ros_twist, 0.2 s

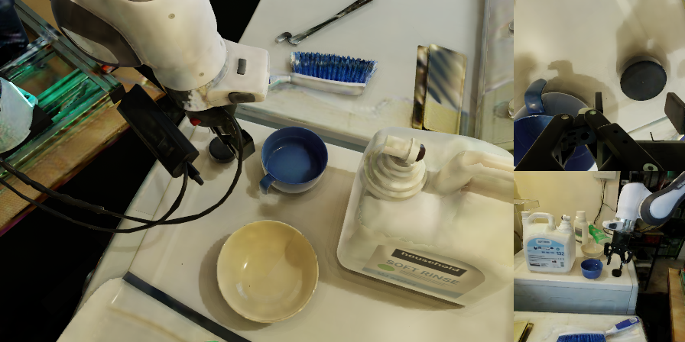R 462 230 138, 5 16 -99, -98 17 -2, 62. Camera 729 2 715, -30 33 -89, 75 67 0

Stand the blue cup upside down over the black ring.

twist: {linear: {x: 0.199, y: -0.081, z: 0.037}, angular: {x: 0.38, y: -0.05, z: 0.27}}
gripper: {position: 0.039}
